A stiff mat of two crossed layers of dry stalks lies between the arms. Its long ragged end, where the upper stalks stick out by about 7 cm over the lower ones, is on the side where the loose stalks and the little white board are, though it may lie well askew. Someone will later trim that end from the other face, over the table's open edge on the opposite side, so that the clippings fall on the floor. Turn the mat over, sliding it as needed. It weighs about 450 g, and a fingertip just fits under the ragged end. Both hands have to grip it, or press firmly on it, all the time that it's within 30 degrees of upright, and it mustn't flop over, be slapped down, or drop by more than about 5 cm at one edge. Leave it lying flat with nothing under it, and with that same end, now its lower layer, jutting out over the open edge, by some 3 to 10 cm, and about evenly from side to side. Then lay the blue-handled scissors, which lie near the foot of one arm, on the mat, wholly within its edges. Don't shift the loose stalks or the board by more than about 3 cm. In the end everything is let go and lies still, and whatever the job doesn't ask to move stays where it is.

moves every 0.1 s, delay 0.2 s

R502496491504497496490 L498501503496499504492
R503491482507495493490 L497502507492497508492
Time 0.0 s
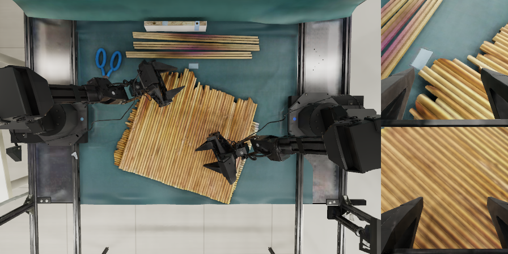C592 R508701213417545468456481588061 L492696286585540533539493408061

R503485468511491489479 L497497512487495512481
R501480459514489486484 L498491519484493514485
R503484453517487481473 L496491523482490519473
R504486448519486478481 L495492525480489523480
R506489446520486475476 L495493524479488525475
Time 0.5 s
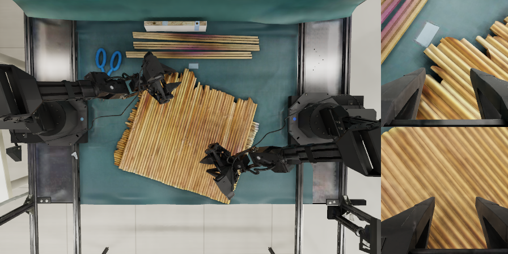C592 R512701201435569469440478577030 L488700289570566528548485414031

R506489445519485474485 L495492523480488526485
R506495448519486473487 L495496521483489529488
R506497450519487473500 L494503519483490531500
R504501457517488475500 L496503516486491528500
R503503464515489478500 L497502515488491525500
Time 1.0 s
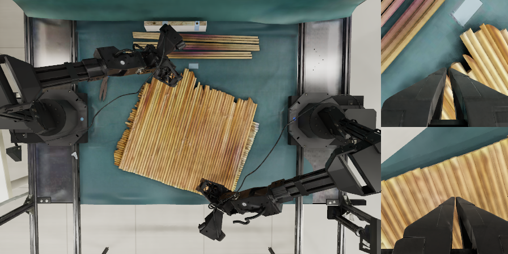C592 R516701179476596485417488554000 L485701296530595511570487429000

R501503471510492485500 L499502513492493519500
R500502474506494491500 L499503513494494514500
R498497482502496497500 L501499511498496507500
R496492490 L502495508
R494489494 L504492507
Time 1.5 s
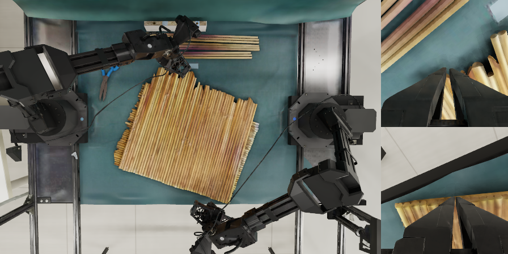C592 R519707167502600501409501542000 L483706299500600499578500438000

R494490496 L504492506
R494490497 L504492505
R494489497 L504492506
R495490498 L503494504
R496492498 L502495504
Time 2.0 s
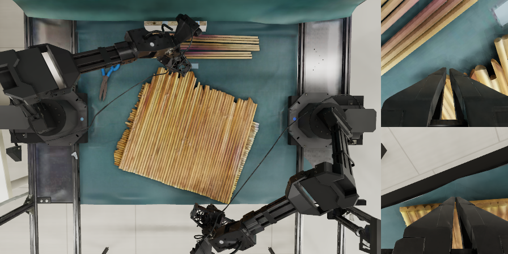C592 R519706166501600501409501541000 L483705300499600500578500438000

R497493499 L501496502
R498495500 L501497502
R498496500 L501497501
R499496500
R498496501
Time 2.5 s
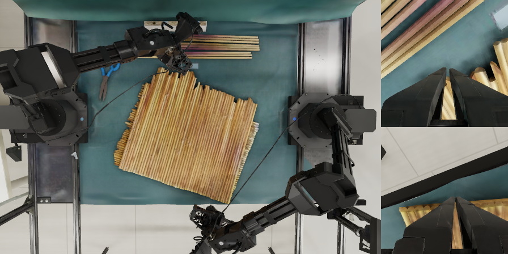C592 R518705165501600500409501541000 L484704301500600500579500438000

R499497501 L501498500
L500498500
L500498500
hold
hold
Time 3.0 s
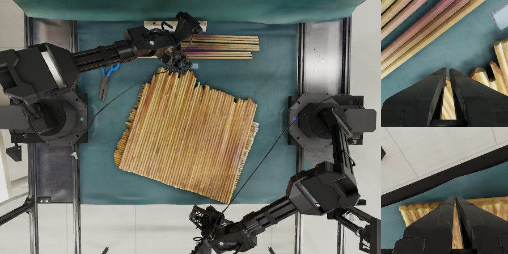C592 R518704165500600500409500541000 L484704301500600500579500438000

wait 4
R500510500 L499509500
R499519500 L499517500
R502526502 L498523499
R503532504502501497500 L496529498498500502500
R505529507502501497500 L495526494498501503500
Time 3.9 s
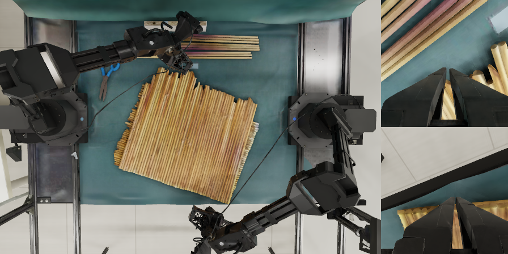C592 R517705164497600497409499541000 L485705302503600502579499438000

R507525510502501497500 L493523492498501503500
R507519513502502497500 L493517489498502502500
R508516514502502497500 L493515485498503502500
R508512516502502497500 L493512483499503502500
R508508515 L493509482499504502500
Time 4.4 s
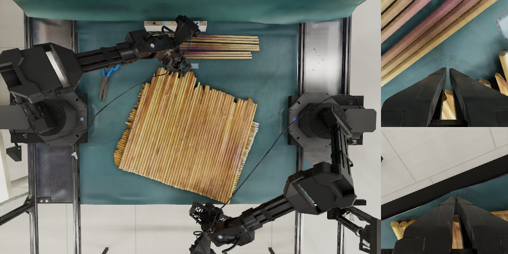C592 R518712167499600499409500542000 L483711300502600501579499438000

R511504512 L490506484499503501500
R517503511 L486503489
R524503512500499499500 L479503488499500501500
R529504515 L472504487
R535505517501498498500 L466505481
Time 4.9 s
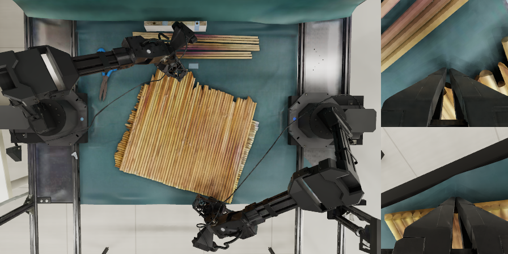C592 R522713172499600498410500543000 L479712297502600501578499437000

R538506518502497498500 L461506476
R537507515502497498500 L462507470498503502500
R534508513502497498500 L465507466498504502500
R530508510502497498500 L471507466498505502500
R526508509502497498500 L475508467499506503500
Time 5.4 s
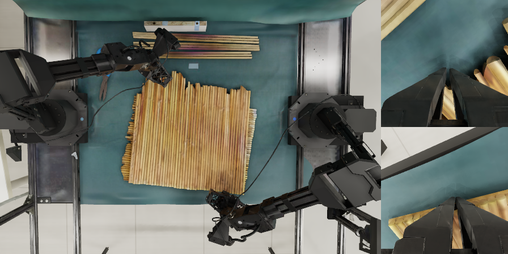C592 R534712177499600498408500540000 L464711290503600501577499437000

R521508507502498498500 L480508471498506503500
R519508507502498497500 L483509474498505503500
R514501503503498497500 L487502484498503503500
R510493500503498497500 L490495491498501504500
R508484497502498498500 L492486498498499504500
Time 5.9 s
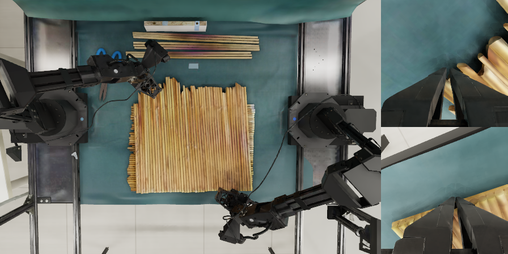C592 R541711178499600498407500537000 L458710282504600502574499433000

R505478493 L495481501498499503500
R503486494 L498487501
R503496496 L500496501
R503503498 L500502499
R503504498 L501504499
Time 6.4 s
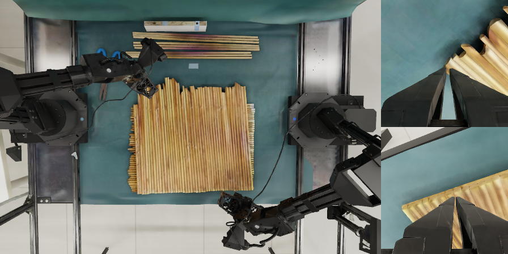C592 R542704178500600499406500535000 L456703282501600500575500433000

R503504498 L501504499
R503504498 L501504499
R503505499 L500505499
R502505500 L499505499
R502505501 L499504499
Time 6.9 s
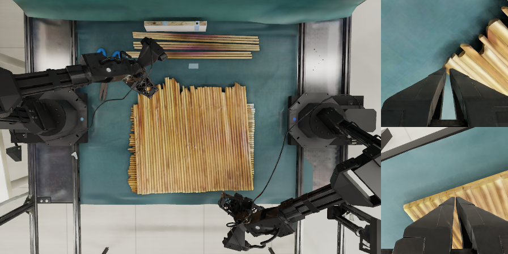C592 R542703177500600499406500535000 L456703282501600500575499433000

R501504501 L499502500
R501503500
R501503501
hold
hold
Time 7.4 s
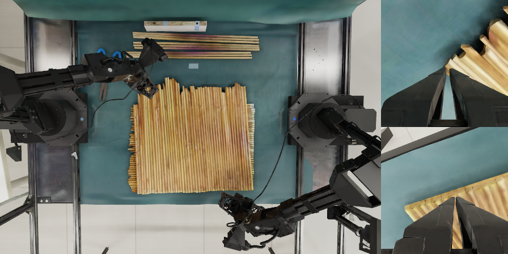C592 R543704177501600499406501535000 L456704282500600500574500433000

hold
R501497510498504497514 L500499499499499498514
R504494520495509495508 L499497498497499497507
R505488536492516493512 L498495497494499496507
R504482545488521492506 L495493496493499495500
R505482552486527491516 L494492496491499493511
R508485556485530490513 L494491494490498492508
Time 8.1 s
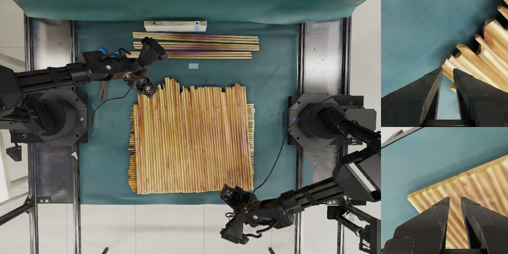C592 R544702186508599491413511548013 L457703281504600494574493433009

R509491556485533490518 L495490494490497491513
R510495554485533491512 L495491493490498490509
R510498551486534492516 L493492492490497490514
R509498548486534493510 L493493492490497490510
R509499546486535494514 L493494491490497489514
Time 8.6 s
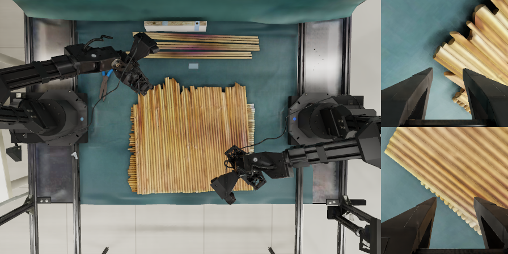C592 R547699210510593465448535578039 L455699280517596480572474436030

R510499545486535495510 L493495490491496489510
R509500543487536497513 L492496489491495489514
R508500541487536498509 L492497489491496489510
R508500540488536499505 L492498489491495489513
R508500540488536500500 L492499489492494489509
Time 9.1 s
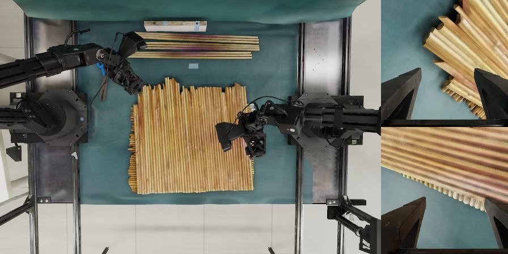C592 R549698229491584447495553585059 L453698277533589468568454443052

R508501539489536501500 L491499488493494489505
R508501539489536501500 L491499488493493489500
R508501539490536502500 L492500488493492489500
R508502539490536502500 L492501489494492489500
R508504538490534502500 L492503488494492491500
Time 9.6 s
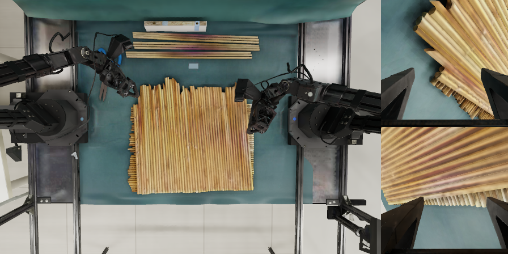C592 R551698248459576449537565566060 L449697273550578463563438453061

R508507536490531501500 L492504489494492491500
R508508534492525500500 L492506489495493495500
R508511532494519499500 L492507488495495498500
R507516519496510499500 L493514490496498501500
R504519507497504499500 L495519493497499501500
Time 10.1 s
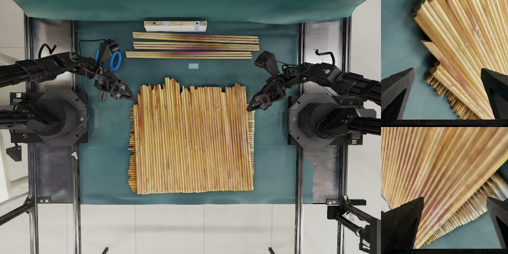C592 R553699266438570464559571538060 L447698270562570465559429462061

R502519499 L496519494497499501500
R502516497 L496517494497499501500
R502513497 L496514495497499501500
R502511496 L496512495
R503508495 L496508494
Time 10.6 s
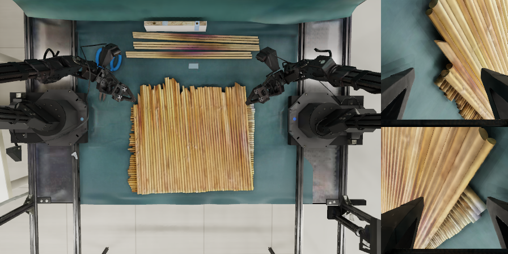C592 R554706269437570466560571536060 L446705270562570464559429462061

R503505495 L496504494
R503503495 L496503494
R503502495 L496503494
R503502495 L496502493
R503502495 L496502494
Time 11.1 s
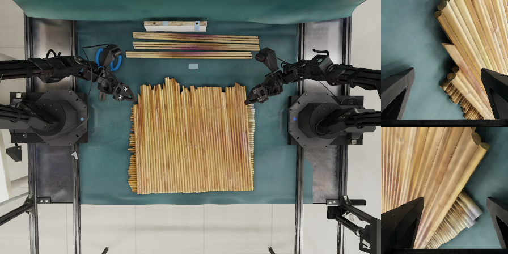C592 R553707269437570466561571535060 L446706270562570464560429463061

R503502495 L497501496
R502501496 L498501497
R502500498 L499501498
hold
hold
hold
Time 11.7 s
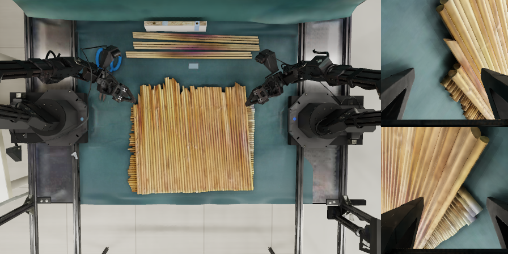C592 R554708267438570465561572535060 L446707269562570463560428464061

hold
R500502500 L500502498
R500503500 L499503499
R500504500 L500504499
R500504501 L499505500
R500504500 L499504500
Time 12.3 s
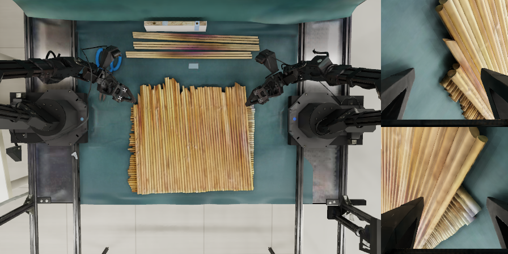C592 R554708267437569464560572534060 L446707269562569463559428465060

R500503500 L499504500
R501503500 L499504500
R501503500 L499504500
R501503500 L498504499
R501504500 L499504500
R501503500 L499504500
R501503500 L498504499
R501503500 L499504500
R501503500 L498505500
R501503499 L498504499
R501503500 L498504499
R501503501 L499504499
R499499500 L500500499
R497495500 L503495500
R491496500500500501500 L509496499500501500500
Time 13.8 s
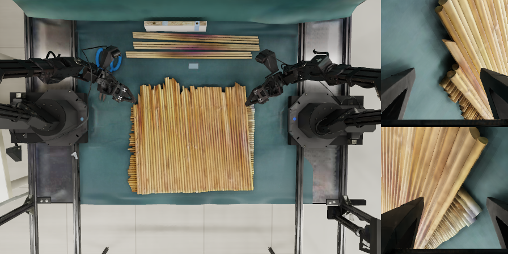C592 R554708267437569464560573533060 L446707269563569463559427466060

R485497500500499503500 L514498499500501498500
R482498499500500504500 L518497500500500496500
R480498499499500504500 L519498501499500495500
R481496500499500504500 L519495501499501495500
R482494499499499504500 L518494501500501496500
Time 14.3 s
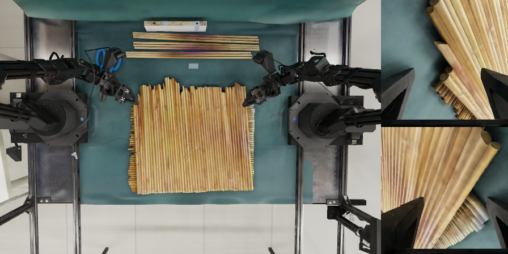C592 R550708266435567464559574531060 L449706267563567461559426467060

R483491500499499506500 L517491502499500495500
R483489501498499508500 L518488502498500493500
R484484501500499513500 L520483501500501487500
R486480501503499517500 L520479502503501482500
R490475502501499520490 L517473502501501479490
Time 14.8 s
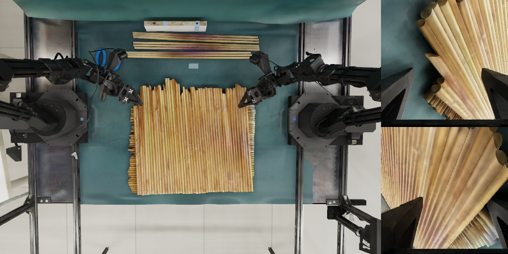C592 R546705265431561461553579530061 L453705266567562459554421470062

R495471501498499520490 L512470502498501479490
R498471500497499520479 L508469501497501480479
R500473498498498519483 L506471501498501481484
R500474496498497519475 L506472499498502481476
R499474495498496519482 L506473498498503481484
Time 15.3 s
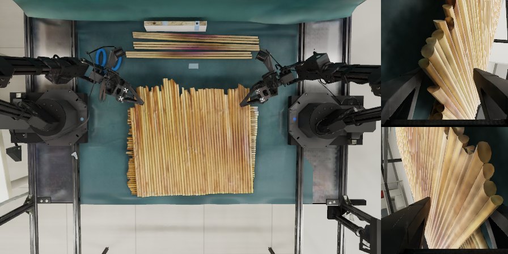C592 R544695265417539460528591531039 L458694265581539456527409469038

R499473493498495518476 L503472497499504481478
R500472493499495517484 L501471496499504482485
R501472491502496511484 L501471495503502488485
R500472490506498506491 L500472493506501494491
R500475490507499503492 L500474494507500497492
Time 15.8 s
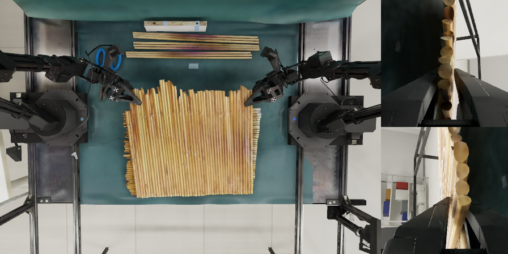C592 R544684263413518455504595531009 L459683263585518451503405470009

R500481490506499502492 L500479495506500498492
R500489493504499501492 L500488496504500499492
R500494496 L500493498
R500496497 L501496500
R500497497 L500497501
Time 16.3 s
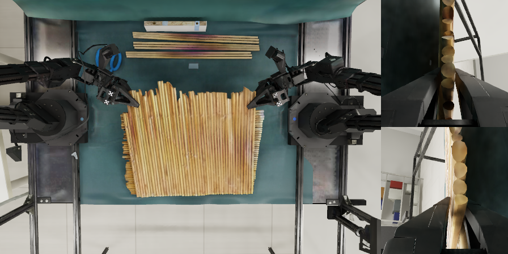C592 R544677261412519456502593537009 L459676261585520452501407463009

R500498497 L500497500
R499498497 L501497500
R500498498 L501497501
R500499497
R500499498
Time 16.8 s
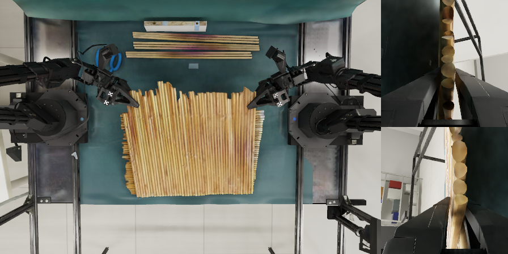C592 R544677261412520456502593538009 L459676261586520452501407463009

R500499498
hold
R499488499503499500492 L500488500504500499492
R499476499508499500492 L500476499508500499492
R499462498514500500492 L499461499513500500492
R499453499518500500492 L499452499517500500492
R498444501522501500492 L499443498522500500492
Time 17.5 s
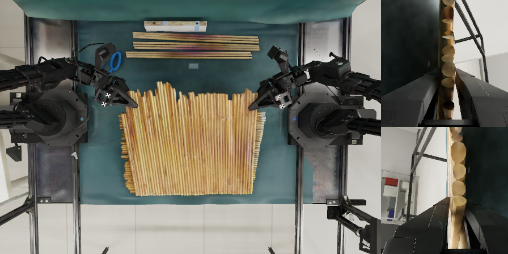C592 R543669260413522457501590545009 L459669260586523454500411455009

R498439501525500500492 L499439497524499500492
R497437500527501500492 L498437496526500500492
R497436500527501500492 L498437496527500500492
R497436500528501501492 L498437496528500500492
R497437501529501501492 L498438496529499500492
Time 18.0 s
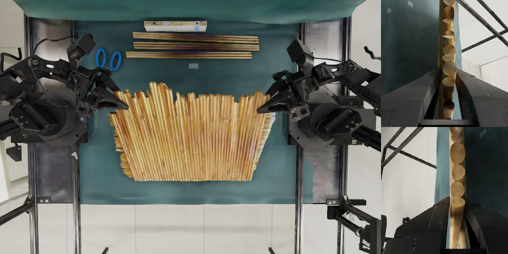C592 R543644257413536465500569572009 L458643258586537464499431427009

R496441499529502501492 L498441495530499499492
R496443499530502502492 L498445495529499499492
R497451496529502502492 L498453493529499498492
R497456495529502503492 L498459491528499498492
R497466487527501504492 L499468483528499497492
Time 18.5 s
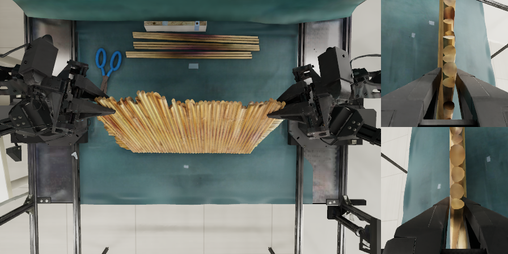C592 R542623254415549481499534594009 L457622254585549482500466406009

R498472481526501505492 L499474478527500496492
R499480473524501505492 L499482470525501496492
R498480478519500506492 L500482476519501495492
R499483474519500506492 L500484469520501495492
R500500500500500500492 L500500500500500500492
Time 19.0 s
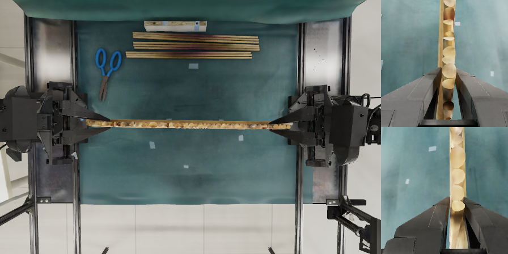C592 R541619243416554498498500600009 L456617242585553497497499400009

R500500500500500500492 L500500500500500500492
R500497514497502501492 L501498512498497499492
R499495510497502501492 L501495508499498498492
R498492504497501503492 L500494504
R498492500498500503492 L500494501
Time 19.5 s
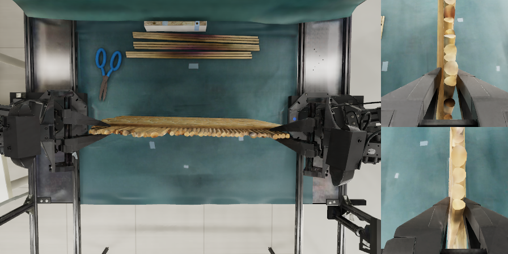C592 R542621243417556503500494600009 L456619244584554500498503400009

R498491500498500503492 L500494500
R499491500499501503492 L501493501
R499491500499501503492 L501492500
R498491492501500503492 L501492493501499498492
R498490485503500503492 L500491485503499498492
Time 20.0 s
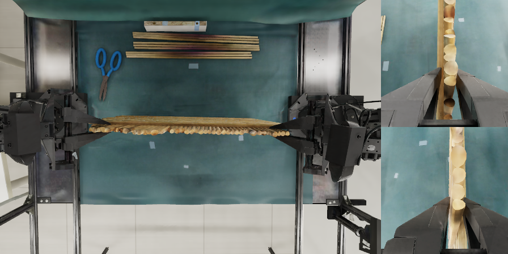C592 R542621243417556503500494600009 L456620244584554500498503400009

R498488475506499502492 L501490475506500498492
R498487471508499502492 L501488472508501499492
R498486468509499502492 L501487469509501498492
R498487466509499502492 L500488467509500498492
R498492463509499502492 L500493464509500498492
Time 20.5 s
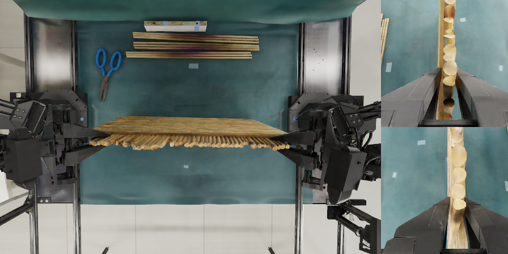C592 R542620235417555509501485599009 L456619236584554506499513401009

R497495462510499502492 L501497462510500498492
R497498459511498502492 L501501460511500499492
R497501456511498502492 L501503457511500499492
R497506453512498502492 L501506453512501498492
R497509450514498502492 L502509451513501498492
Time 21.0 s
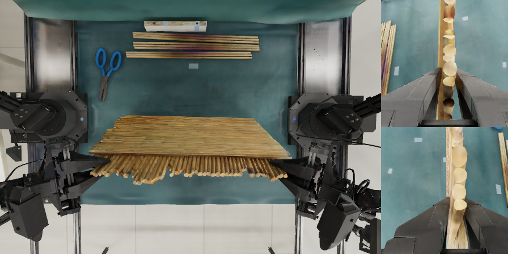C592 R542622221418554519501467595009 L456622221584552516500530405009

R497514447516498502492 L502514448515501498492
R497518445517498502492 L503518445517500497492
R497524444518497502492 L503524443518501497492
R497529444518497502492 L504528443518501497492
R497534446518498502492 L504533445518501497492
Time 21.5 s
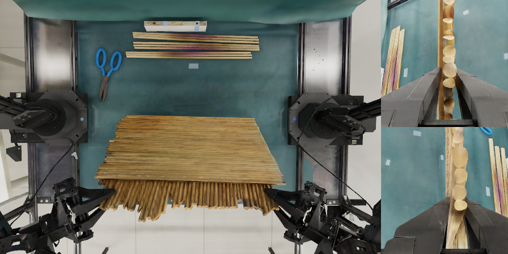C592 R542632201419548533500444583009 L456633201583547530499554416009

R496537447519498503492 L505536447519501497492
R495541452519498503492 L505540451519500497492
R494543455518498503492 L505543454518501497492
R494545458517498503492 L505545457517501497492
R494547460517498503492 L505546459517501497492
